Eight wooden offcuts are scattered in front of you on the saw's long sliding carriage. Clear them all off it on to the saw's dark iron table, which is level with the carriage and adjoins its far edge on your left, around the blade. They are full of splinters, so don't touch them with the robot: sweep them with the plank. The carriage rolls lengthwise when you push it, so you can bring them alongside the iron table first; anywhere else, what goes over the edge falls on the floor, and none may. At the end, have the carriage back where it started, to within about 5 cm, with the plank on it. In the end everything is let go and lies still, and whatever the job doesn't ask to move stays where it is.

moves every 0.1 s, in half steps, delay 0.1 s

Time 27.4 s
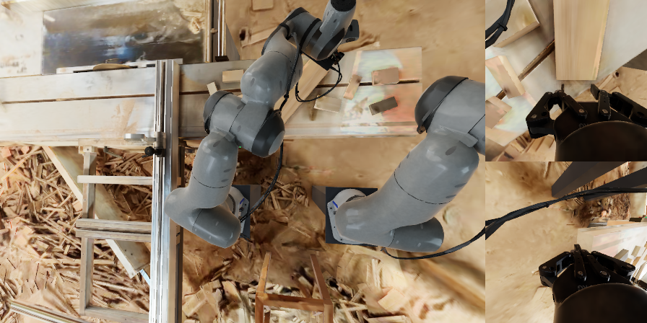C579 R645762291453588501412453501000e591621271 L543754365500600500424499565066e476641277

L503512503
L503512503
L502512501
L502514501
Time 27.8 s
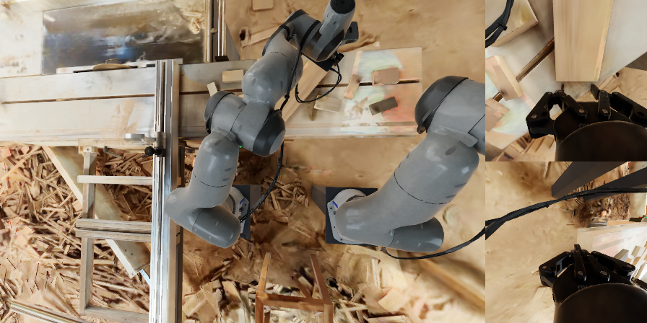C579 R645762291453588501412453501000e591621271 L543757365500600500424499565066e476642278

L500512503
L502512501
L502512501
L500500500
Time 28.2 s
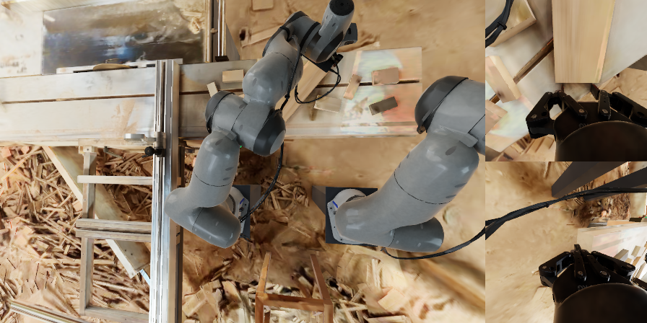C579 R645762291453588501412453501000e591621271 L543758365499600501424499565066e476643278

L500500500
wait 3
R497502500 L498496499
R496502499 L495490496
R496502499 L492492488
